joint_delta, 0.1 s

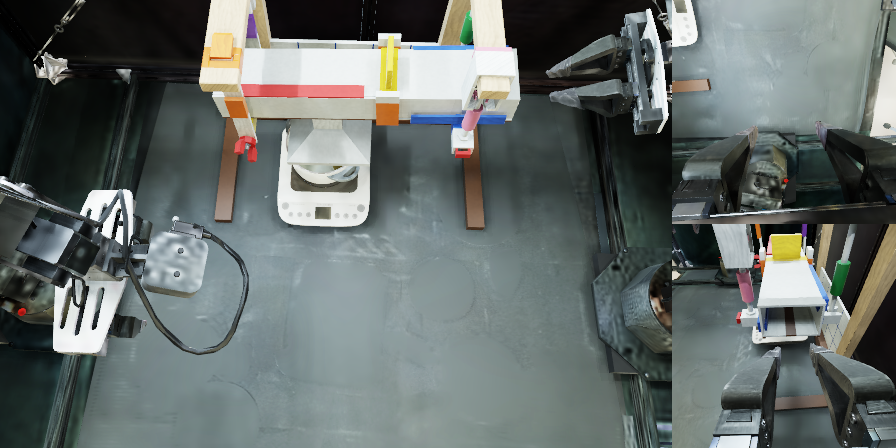R joints -88 -20 43 79 80 -113, 232 -239 278, 2 96 -27, 100 -1 2, 27. L joints -18 -27 17 2 91 -18, -59 240 278, -1 -15 -99, -100 0 1, 59. Camera -183 23 836, 36 2 -93, 5 -100 0

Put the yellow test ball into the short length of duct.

R478497503490518499499 L500500500500500500501
